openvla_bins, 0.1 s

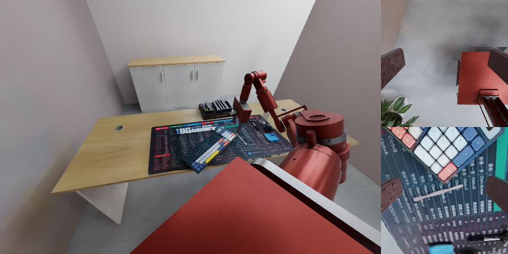R 291 -6 827, 1 77 64, -1 -64 77, 94. L -567 439 342, 2 77 64, 76 -42 49, 94. Base. Head -40 40. Camera 631, 0 -77 -64

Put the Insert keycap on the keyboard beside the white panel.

128 128 128 128 128 128 255 128 128 128 128 128 128 255 132 129 130 128 128
